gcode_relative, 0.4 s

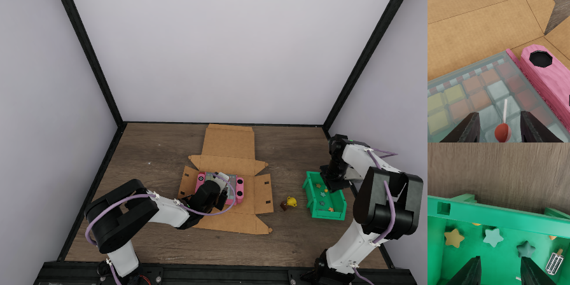R 311 -420 78, 0 -23 -97, -99 -11 2, 27. L 309 10 64, 74 -46 -49, -54 -84 -1, 28. Camera -130 48 804, 68 0 -73, 2 -100 1

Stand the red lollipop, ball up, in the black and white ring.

T1 G91 G1 X6.2 Y5.8 Z-31.3 A0.0 B0.0 C0.0 S28.1
T2 G91 G1 X-0.3 Y1.3 Z-17.2 A0.3 B0.6 C-5.8 S28.3
